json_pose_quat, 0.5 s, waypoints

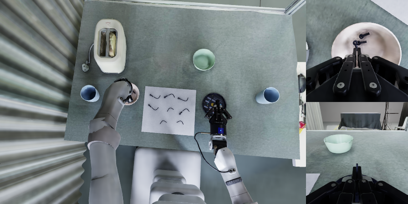R 466 -178 60, 99 -2 -17, -2 -100 0, 4. L 499 279 29, 10 5 -99, -87 -48 -11, 5. Camera 298 130 1049, 15 1 -99, 6 -100 0
{"right": {"position": [0.466, -0.178, 0.060], "rotation": [0.006, 0.765, -0.005, 0.644], "gripper": 0.004}, "left": {"position": [0.499, 0.279, 0.029], "rotation": [0.047, -0.860, 0.508, -0.029], "gripper": 0.005}}

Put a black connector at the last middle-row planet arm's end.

{"right": {"position": [0.467, -0.178, 0.060], "rotation": [0.007, 0.764, -0.005, 0.645], "gripper": 0.000}, "left": {"position": [0.492, 0.261, 0.076], "rotation": [0.053, -0.778, 0.625, -0.030], "gripper": 0.002}}
